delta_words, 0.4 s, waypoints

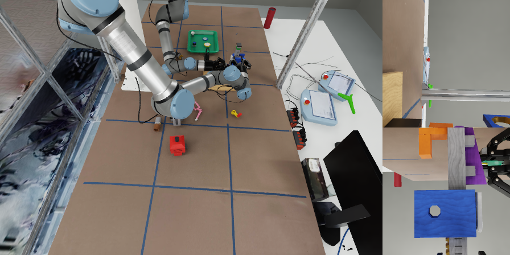R 301 760 1049, 2 0 100, -100 1 2, 43. L 274 889 1133, 100 0 -3, 0 -100 1, 14. Camera 1005, 1 82 57, 100 -1 0

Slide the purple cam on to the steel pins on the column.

R right 0 open 1 L near 2 tipaway 0 open 18
